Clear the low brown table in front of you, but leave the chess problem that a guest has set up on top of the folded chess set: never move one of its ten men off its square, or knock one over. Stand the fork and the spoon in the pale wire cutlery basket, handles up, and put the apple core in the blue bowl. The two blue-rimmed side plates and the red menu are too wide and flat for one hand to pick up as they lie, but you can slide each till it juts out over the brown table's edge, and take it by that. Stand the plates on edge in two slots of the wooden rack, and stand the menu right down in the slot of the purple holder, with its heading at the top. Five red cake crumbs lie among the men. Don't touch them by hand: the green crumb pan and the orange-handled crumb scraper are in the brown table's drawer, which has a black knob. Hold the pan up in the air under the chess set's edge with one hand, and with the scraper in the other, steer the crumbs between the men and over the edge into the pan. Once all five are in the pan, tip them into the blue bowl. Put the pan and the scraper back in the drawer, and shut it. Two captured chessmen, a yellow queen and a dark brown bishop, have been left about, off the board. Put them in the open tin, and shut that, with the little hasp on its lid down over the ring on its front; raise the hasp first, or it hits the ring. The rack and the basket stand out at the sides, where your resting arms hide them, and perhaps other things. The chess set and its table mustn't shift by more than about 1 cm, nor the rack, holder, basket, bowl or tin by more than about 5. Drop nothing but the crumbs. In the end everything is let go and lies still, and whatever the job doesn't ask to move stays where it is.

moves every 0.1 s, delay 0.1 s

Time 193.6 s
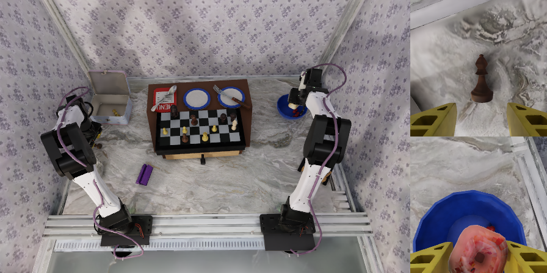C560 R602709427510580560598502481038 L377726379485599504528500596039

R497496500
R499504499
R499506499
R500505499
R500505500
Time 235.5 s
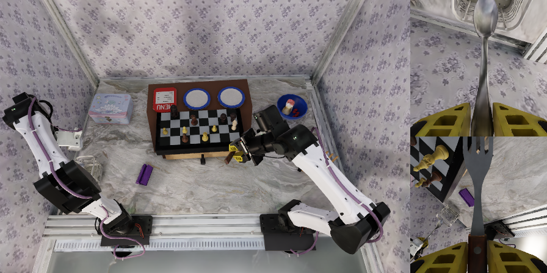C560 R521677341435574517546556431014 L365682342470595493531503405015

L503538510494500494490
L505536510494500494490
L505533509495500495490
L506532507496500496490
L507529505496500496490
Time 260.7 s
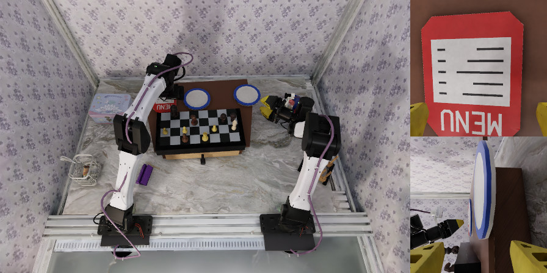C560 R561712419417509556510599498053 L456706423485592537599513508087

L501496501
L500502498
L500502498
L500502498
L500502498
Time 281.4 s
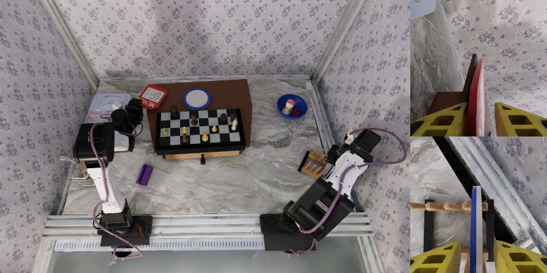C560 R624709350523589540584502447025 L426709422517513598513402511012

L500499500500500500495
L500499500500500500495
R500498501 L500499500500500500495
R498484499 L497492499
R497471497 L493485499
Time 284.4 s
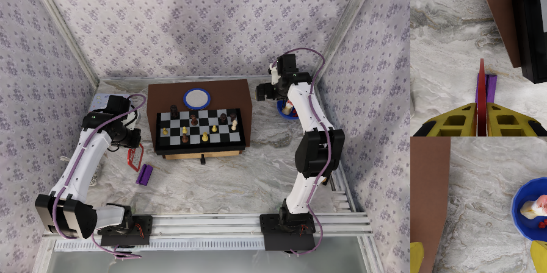C560 R565689414493586550599502510087 L432691355503596527599501486005

L499525460481509504495
L496522470486504502495
L496515476489502502495
L496510480491501501495
L496508481492500501495
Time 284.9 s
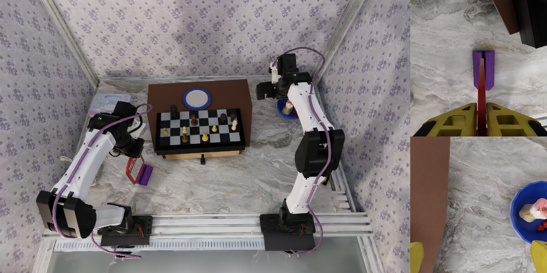C560 R565689415493585551600502510087 L433696348502599516597502476005

L496508481492500501495
L496508481492500501495
L496507482493500501495
L497503486495500500495
L499501491497500500495
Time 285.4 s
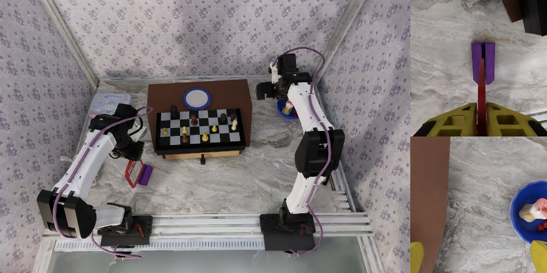C560 R565689415493586551600502510087 L433698345501599510597502475005

L500498496
L501498498
hold
hold
hold
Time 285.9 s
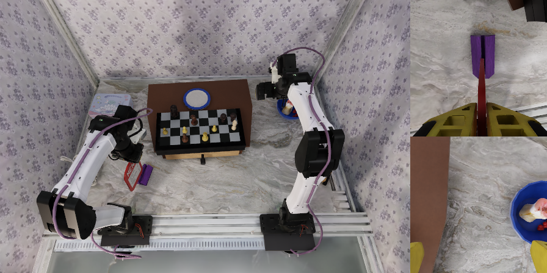C560 R565689415493586551600502510087 L432698343500600508597502475005

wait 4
L501502503
L501504504501499500495
L501506505502499501495
L501509506
L501510507
L501510509503499501495
L502509510504499501495
L501510510504499501495
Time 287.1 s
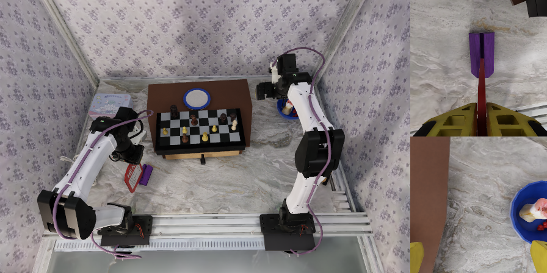C560 R565689415493586551600502510087 L432700343501600507597501475005

L501510509504499501495
L500509509504498501495
L500509509504498501495
L500508509504499501495
L500507509504499501495
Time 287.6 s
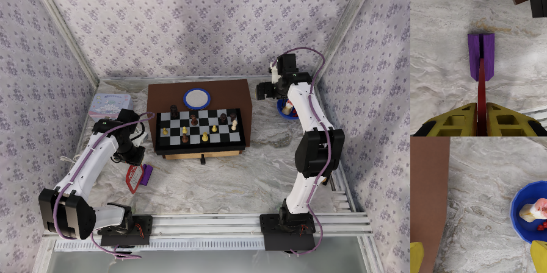C560 R565689415493586551600502510087 L432703343500600507597501475005

L501504509504499501495
L500503509504499501495
L500502508504499501495
L500502508504499501495
L500502508504499501495
L500502507503499501495
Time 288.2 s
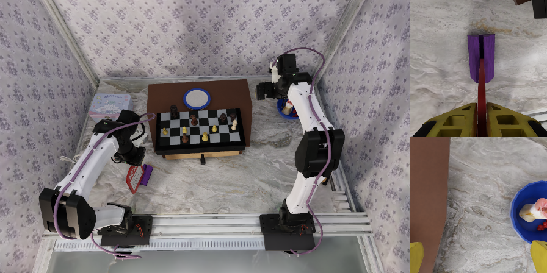C560 R565689415493586551600502510087 L433704343500600507597501475005

L500501505
L499500504
L499501501
hold
hold
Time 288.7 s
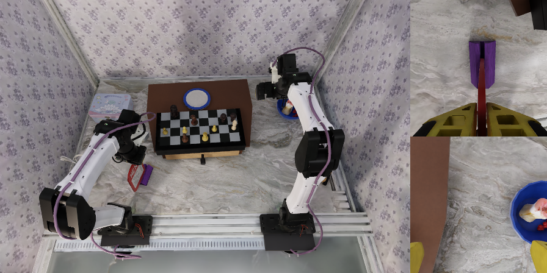C560 R565689415493586551600502510087 L433704345500600510597502476005

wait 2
L500501502501500500495
L500502505503500499495
L501503506504500499495
L502502509505500499495
L502501511506500498495
L502499510506500498495
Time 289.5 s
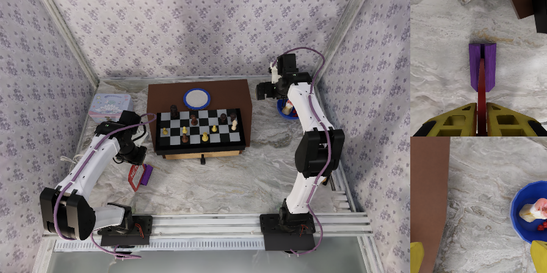C560 R565689415493586551600502510087 L433706345500599512597502476005

L502500510507500498495
L503500511507500498495
L502499509506500498495
L502500509505500498495
L502501508505500498495
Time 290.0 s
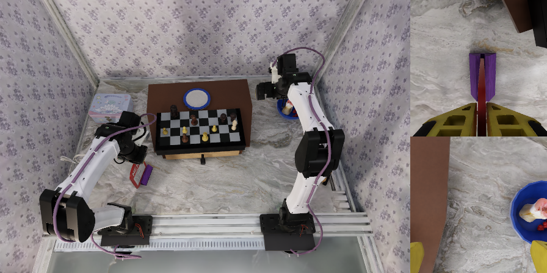C560 R565689415493586551600502510087 L433707348501599517597503476005

L502502506504500498495
L502503506504500499495
L500500500500500500495
hold
hold
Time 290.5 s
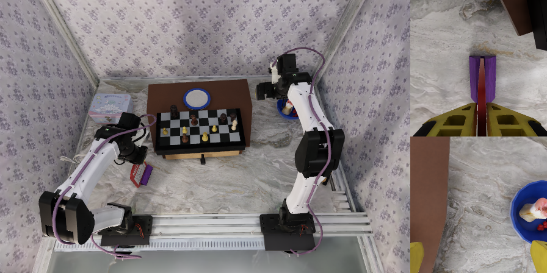C560 R566689415493586551600502510087 L434707348502598519597503476005

hold
L500501501
L500502502
L500503502
L501504502
L501504502
L501504502
L500504502500500500535
L500504502500500500535
L501504502500500500524
L501502501
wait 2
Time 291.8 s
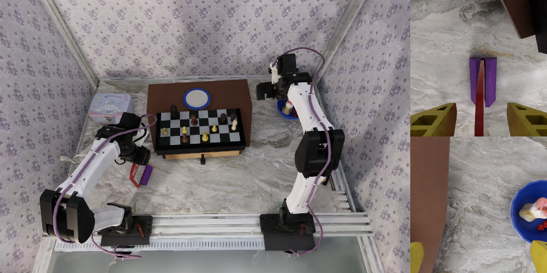C560 R566689415493586551600502510087 L434708349502598519597503476039

L501486501
L501472502
L507459515502500498500
L512452524506499495500
L522455538510499491521
L529458546513498488520
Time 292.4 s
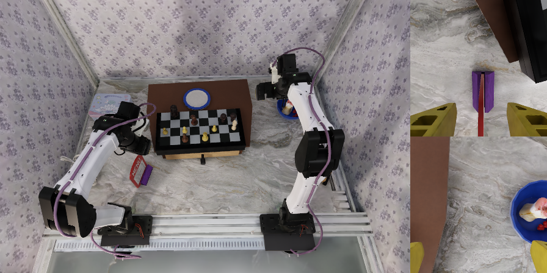C560 R566689415493586551600502510087 L436697357504596527597503477044

L536457555514497485511
L540454563517497482500
L542451569518495480500
L542450571518495478500
L543454573515494477500
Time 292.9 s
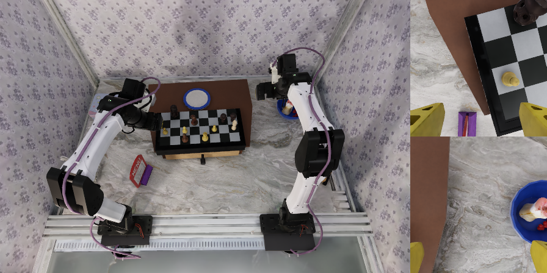C560 R566689415493586551600502510087 L447685378515590541598492482059

L543458575513493477500
L544472575508493477500
L545484574504493477500
L543504567499493479500
L541518560495493481500
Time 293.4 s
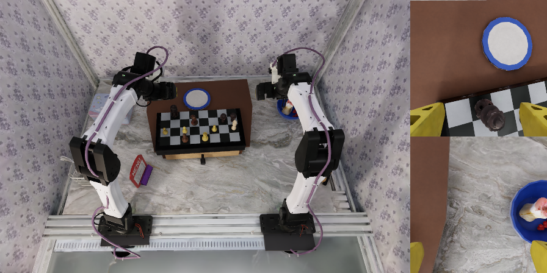C560 R566689415493586551600502510087 L461679406528581551596472492059

L535526546493495484500
L531527536493496487500
L526524525493497489500
L524522521494498490500
L522523517493499491500
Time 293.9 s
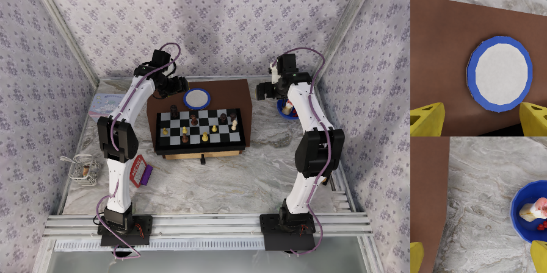C560 R566689415493586551600502510087 L471696422534584543592460505059

L521526516493499492500
L516517510495500494500
L511506503496501495500
L508495499498502496500
L507489500500502496500
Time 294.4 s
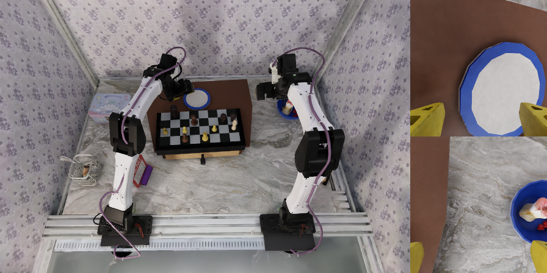C560 R566689415493586551600502510087 L475706427537585538590457510059

L506492499500502496500
L505496498499502497500
L504497498499502498500
L503497499
hold
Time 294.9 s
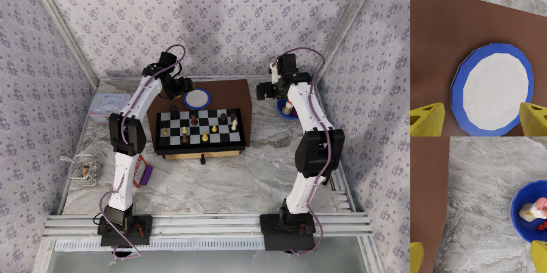C560 R566689415493586551600502510087 L476703427539584538588454509059

L500503499
L500504499
L500503500
hold
hold
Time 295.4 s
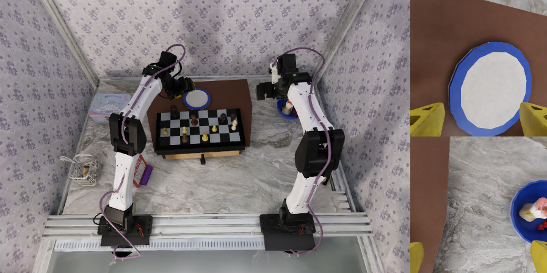C560 R566689415493586551600502510087 L477703427540584537588454509059

hold
L500504501
L500507501
L500508501
L499510501
L500512501
L500511502
L500508504503500499500
L501505505504500499500
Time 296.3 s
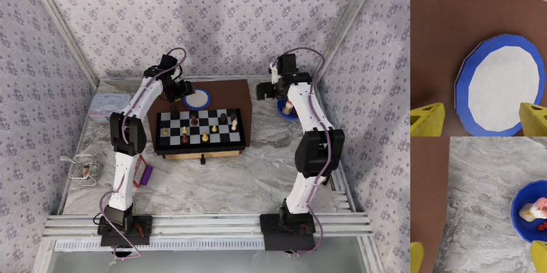C560 R566689415493586551600502510087 L476708426539586534589455511059

L501501505505500499500
L501497506505500498500
L501498504505500499500
L500499502504500499500
hold
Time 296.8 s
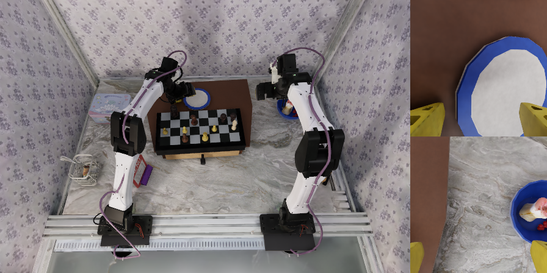C560 R566689415493586551600502510087 L477711427540585536588454510059

L502499501
L504499501
L506499501
L508499501503499500500
L508499503503498500500
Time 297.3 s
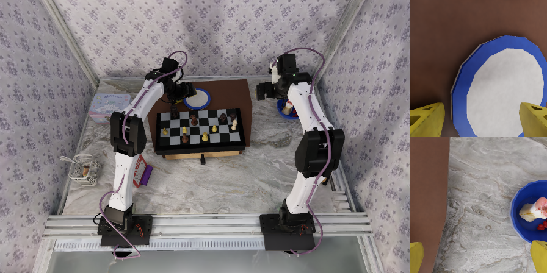C560 R566689415493586551600502510087 L478710426541584536588454508059

L506499504504498500500
L506499505504497501500
L507499506504497501500
L506499506504497501500
L507498507504497500500
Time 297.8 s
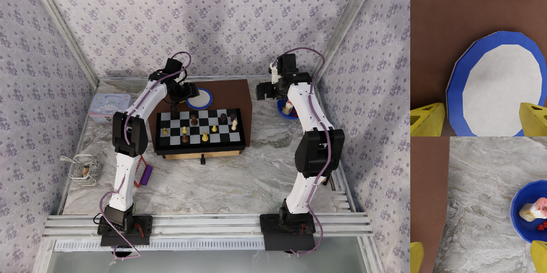C560 R566689415493586551600502510087 L481710426540584536588454508059

L507498508505497500500
L507498509505497500500
L507498510505497500500
L508499510505497501500
L507499510506497501500
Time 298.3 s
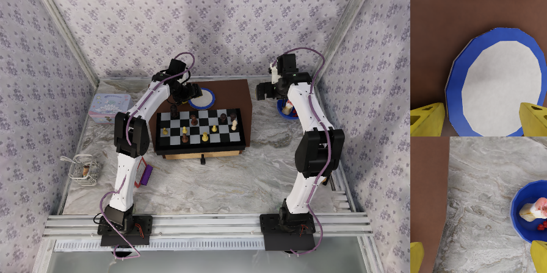C560 R566689415493586551600502510087 L484710425540584537588454509059

L508498511506497500500
L509498511506497500500
L507498511506497500500
L508498511506497500500
L508498511506497500500
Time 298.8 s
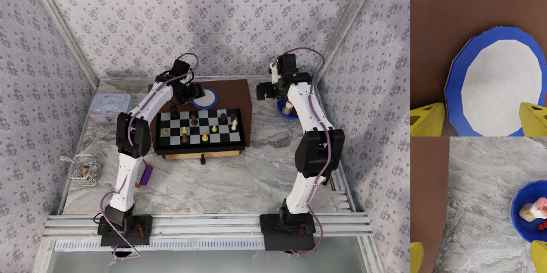C560 R566689415493586551600502510087 L487711425539583539588454508059

L508498511505497500500
L509498511505497500500
L509498511506497500500
L508498510505497500500
L509498510505497500500
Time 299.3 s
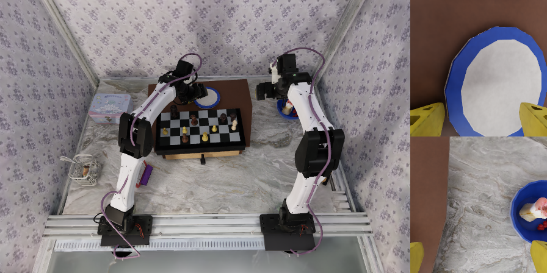C560 R566689415493586551600502510087 L490711426539583541588454508059

L509498511506497500500
L508498511506497500500
L509498510506496500500
L509498511506496500500
L509498511505497500500
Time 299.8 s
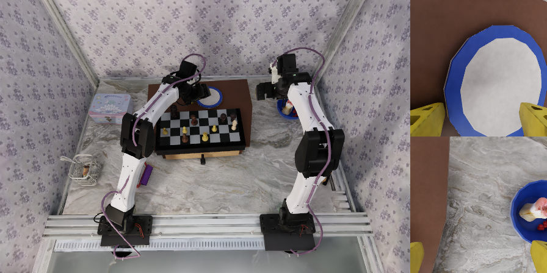C560 R566689415493586551600502510087 L493711426538582543589454508059

L509498511505497500500
L509498511505497500500
L507498509505496500500
L508498509505496500500
L509498509505497500500
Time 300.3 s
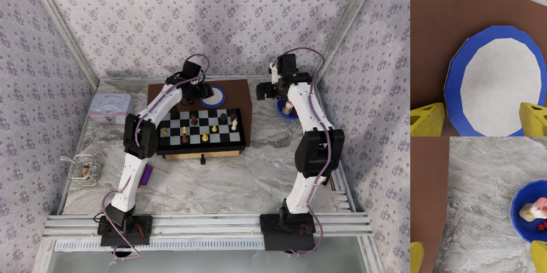C560 R566689415493586551600502510087 L496711427538581544589454508059

L509498510505497500500
L510498510506497499500
L509498509506497500500
L508498509505497500500
L509498510505497500500
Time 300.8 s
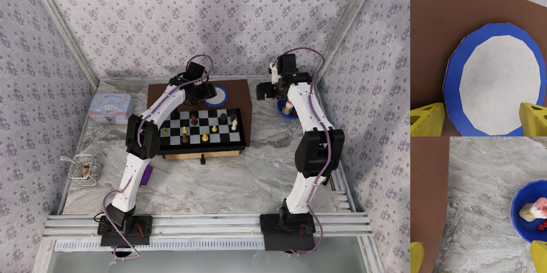C560 R566689415493586551600502510087 L500711427537581546589454508059

L509498511506496499500
L508498510505496500500
L505498509505497500500
L503498509505497500500
L501498509504497500500
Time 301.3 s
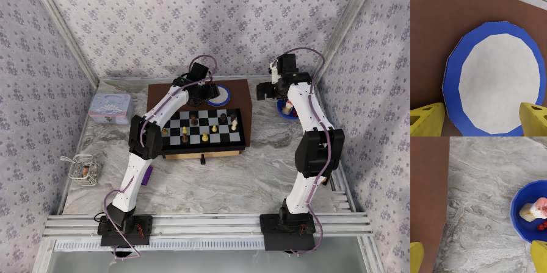C560 R566689415493586551600502510087 L503711427537580548589454508059

L500498509504497499500
L500498509504497499500
L500498509504497500500
L500499508504498500500
L500499506503498500500
L500499504
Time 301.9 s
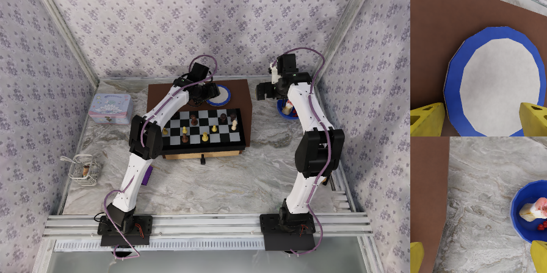C560 R566689415493586551600502510087 L503710429536579550588454509059

hold
hold
hold
L500502498
L499502498
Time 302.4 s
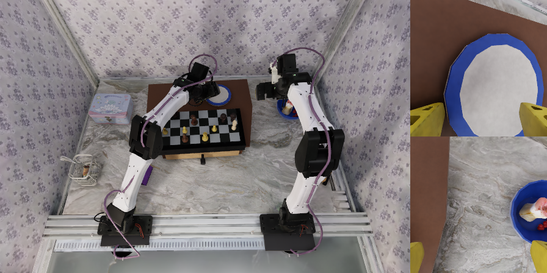C560 R566689415493586551600502510087 L503710430536577552588453509059

L499502498
L499501498
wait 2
L493487499
L485476499
L472457497502502503500
L462439494506504505500
L447422492510505507500
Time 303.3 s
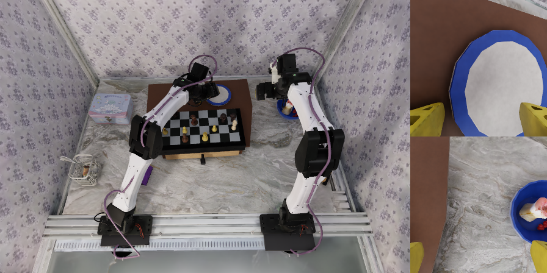C560 R566689415493586551600502510087 L501710429534579550589456509059

L438406489515506508500
R479504517503501498500 L432407481515507509500
R458508534505503495500 L432419475514508511500
R439511547508504494500 L431437469511507512500
R427506552512504494500 L430450465508507513500
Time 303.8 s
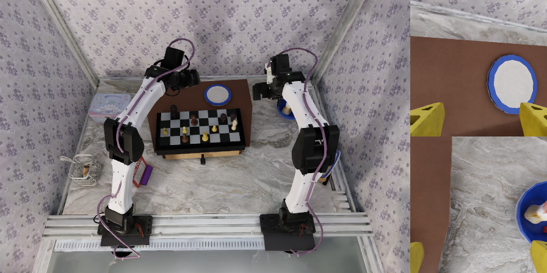C560 R559694419495587549599500510087 L479684426531574560593463499059

R429500546516506495500 L430459459507506513500
R433496542518508496500 L430460455507506513500
R435497535518509498500 L432465447506506513500
R433499530518509499500 L436468444505506512500
R440500523517508500500 L440478439503506511500
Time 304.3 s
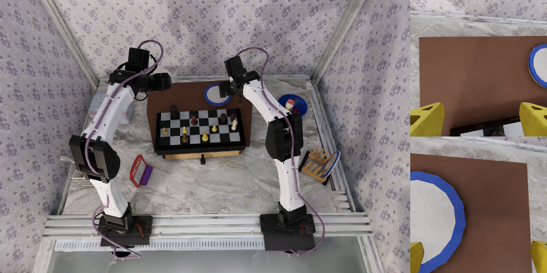C560 R528702432500582558599492511087 L451674412520574564597478495059

R447499518516508500500 L444487435501506510500
R455496514515507501500 L450498431499506510500
R458494514515507502500 L456503428498507510500
R472490512512506502500 L463510426497508509500
R485488511510505502500 L467515425496508509500
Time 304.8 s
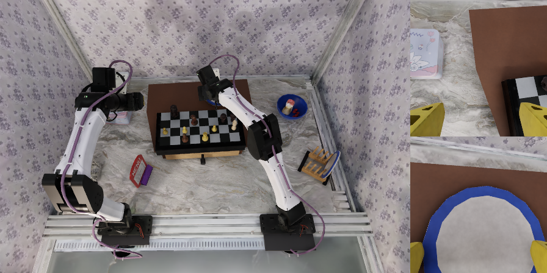C560 R507708434503576565599489508087 L428674389511576564599491494059

R496486509508505502500 L473521425495508508500
R499485509508505502500 L478526425494508508500
R499485509507504502500 L490516447495508505500
R499486509507504502500 L499506469497507503500
R498487507506503502500 L505497487499507500500
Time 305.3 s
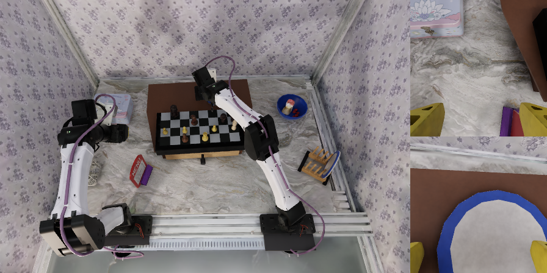C560 R505707435504573568599490505087 L416683364504581559600501492059

R498491506505502501500 L505498490499505499500
R498496503 L505498490499504498500
R497498501 L504498490499503498500
R497500499 L504497491
R497501499 L503497493
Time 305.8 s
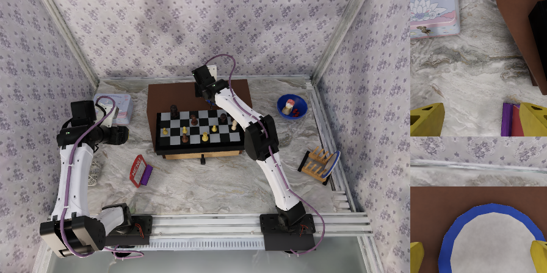C560 R505704437505569572600491502087 L417683363506582558599501487059

R498504498 L502496496
R499504498 L500497498
R499504499
R500504499 L499498501
R500503499 L499498502
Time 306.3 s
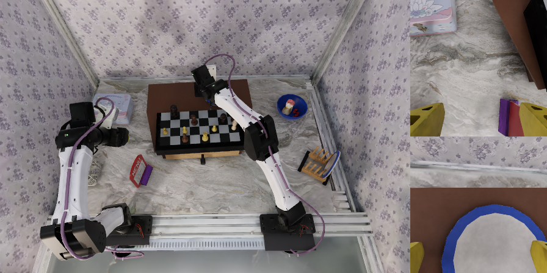C560 R504704437505569572600491502087 L417683361508582557599500486059

R500502499 L499498502
R500502499 L499498502
R500502499 L499498502
R500502499 L500498502
R500502499 L500498502
R500502499 L500498501
R500502499 L500498501
R500502499 L500498501
R500502499 L500498501
R500502499 L499498501
R500502499 L499498501
R500502499 L500498501
R501505499498500500500 L500498501
R503507500497500499500 L500498501
R504510500496500499500 L499498501
R504507500497500499500
R504503500497500499500
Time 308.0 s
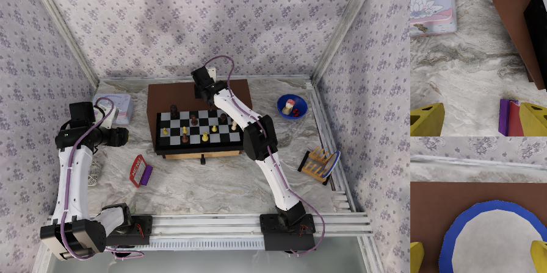C560 R505707437506571570599489502087 L417682361508582557599500486059

R504500501
R504500501497499500500
R504503501497499500500
R504505501496499499500
R504504501496499499500
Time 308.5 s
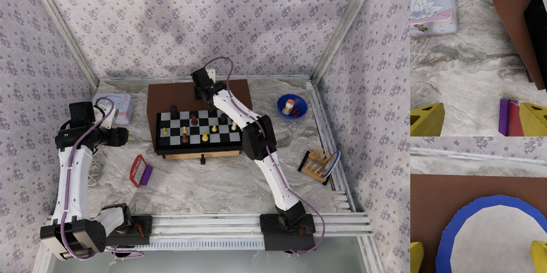C560 R505710437507572569599488503087 L417682361508582557599500486059

R504503501497499500500
R505503500
R504501500
R504501500
R504500500
R505500500
R505500500
